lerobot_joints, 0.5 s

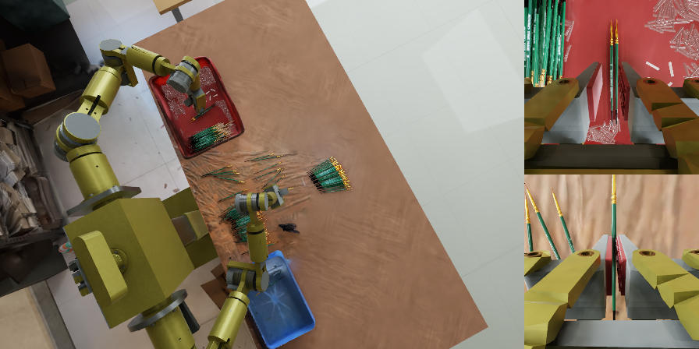R joints -51 112 -153 70 12 -102 -108, 506 -53 57, 24 -2 -97, -10 -100 -1, 4. L joints -129 -40 142 -114 -71 103 120, 348 464 94, -20 -2 -98, -12 99 0, 15. Camera 426 -26 1287, 4 7 -100, 89 -46 0
{"right_j1.pos": -51.1, "right_j2.pos": 112.5, "right_j3.pos": -153.0, "right_j4.pos": 70.1, "right_j5.pos": 12.4, "right_j6.pos": -101.6, "right_j7.pos": -107.8, "right_grip.pos": 4, "left_j1.pos": -129.4, "left_j2.pos": -40.2, "left_j3.pos": 142.3, "left_j4.pos": -113.6, "left_j5.pos": -70.8, "left_j6.pos": 103.4, "left_j7.pos": 120.2, "left_grip.pos": 18}

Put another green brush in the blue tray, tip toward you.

{"right_j1.pos": -52.5, "right_j2.pos": 109.9, "right_j3.pos": -151.3, "right_j4.pos": 78.4, "right_j5.pos": 13.1, "right_j6.pos": -107.0, "right_j7.pos": -105.7, "right_grip.pos": 0, "left_j1.pos": -132.9, "left_j2.pos": -45.1, "left_j3.pos": 142.9, "left_j4.pos": -110.6, "left_j5.pos": -71.0, "left_j6.pos": 105.4, "left_j7.pos": 115.5, "left_grip.pos": 21}
